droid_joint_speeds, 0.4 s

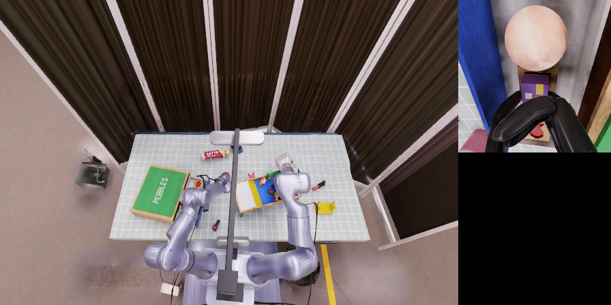R joints 112 -64 -44 -99 -7 27 -17, 478 -257 189, -25 5 -97, 94 24 -23, 20, tips -27 95 105, -49 112 132, -43 80 79, -55 82 65, -70 76 55. L joints -102 -114 7 -33 70 -90 239, 335 231 47, 18 -15 -97, 18 98 -12, 33, tips 26 91 115, 51 114 137, 44 69 83, 55 73 67, 70 70 57. Camera -106 -2 1348, 51 3 -86, 4 -100 -1

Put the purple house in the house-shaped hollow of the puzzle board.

[0.00, 0.00, 0.00, 0.00, 0.00, 0.00, 0.00, 1.00, 0.000, 0.000, 0.000, 0.000, 0.000, 0.000, 0.000, 0.000, 0.000, 0.000, 0.000, 0.000, 0.000, 0.000, 0.000, 0.02, -0.07, 0.01, 0.11, 0.01, -0.01, 0.04, 1.00, 0.000, 0.000, 0.000, 0.000, 0.000, 0.000, 0.000, 0.000, 0.000, 0.000, 0.000, 0.000, 0.000, 0.000, 0.000]
